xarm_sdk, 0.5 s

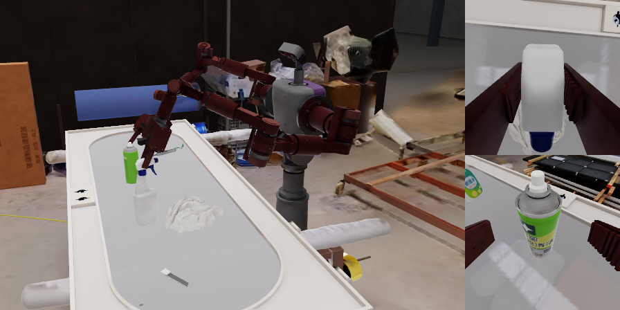R 690 -206 153, 66 54 -52, 62 -78 -1, 92. L 738 241 225, 42 2 -91, 6 -100 1, 30. Camera 954 1736 796, -33 -88 -34, -94 35 0
right.set_servo_cartesian([689.5, -205.9, 153.4, -178.9, -58.5, 37.7])
right.set_gripper_position(850)
left.set_servo_cartesian([738.4, 241.0, 225.3, 179.4, -25.0, 3.6])
left.set_gripper_position(274)

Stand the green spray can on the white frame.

right.set_servo_cartesian([696.8, -194.9, 145.9, -180.0, -58.4, 38.7])
left.set_servo_cartesian([738.6, 240.9, 225.3, 179.5, -25.1, 3.5])
left.set_gripper_position(0)
